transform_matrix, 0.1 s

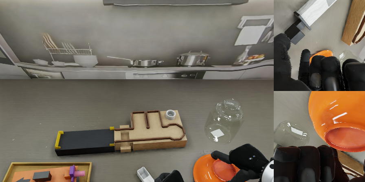R 379 -307 63, -3 23 -97, -98 -19 -1, 70, tips -43 -110 180, -41 -200 180, -13 -137 112, 2 -131 102, 13 -132 90. L 288 -103 60, 7 6 -100, 59 -81 -1, 38, tips -6 127 185, -5 179 183, 2 139 117, 13 138 107, 27 128 86. Camera 73 -8 682, 73 0 -68, 1 -100 1
right matrix: 0.191 -0.981 -0.035 0.379 -0.955 -0.194 0.226 -0.307 -0.229 -0.010 -0.973 0.063; gripper: 0.070; thumb: -0.043 -0.110 0.180; index: -0.041 -0.200 0.180; middle: -0.013 -0.137 0.112; ring: 0.002 -0.131 0.102; little: 0.013 -0.132 0.090
left matrix: 0.803 0.592 0.070 0.288 0.589 -0.806 0.060 -0.103 0.092 -0.007 -0.996 0.060; gripper: 0.038; thumb: -0.006 0.127 0.185; index: -0.005 0.179 0.183; middle: 0.002 0.139 0.117; ring: 0.013 0.138 0.107; little: 0.027 0.128 0.086

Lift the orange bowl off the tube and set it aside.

right matrix: 0.192 -0.981 -0.025 0.380 -0.955 -0.193 0.226 -0.308 -0.227 -0.019 -0.974 0.067; gripper: 0.061
left matrix: 0.803 0.592 0.070 0.288 0.589 -0.806 0.059 -0.103 0.091 -0.007 -0.996 0.060; gripper: 0.037
